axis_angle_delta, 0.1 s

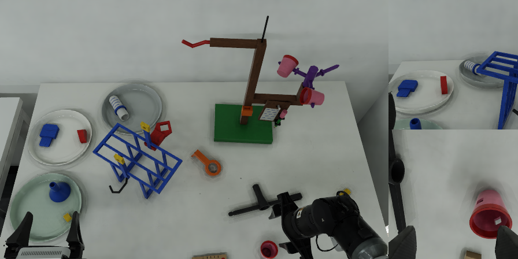R 185 -192 101, 9 23 -97, -95 -26 -15, 56. L 185 298 199, 100 1 -8, 1 -100 -2, 89. Camera -12 5 912, 50 0 -87, 0 -100 0

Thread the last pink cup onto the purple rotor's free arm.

right position: -2.1 0.2 -1.8; rotation: 0.13 0.85 -0.52 8.8; gripper: 5.7
left position: 0.0 0.0 0.0; rotation: -0.77 -0.64 -0.07 0.1
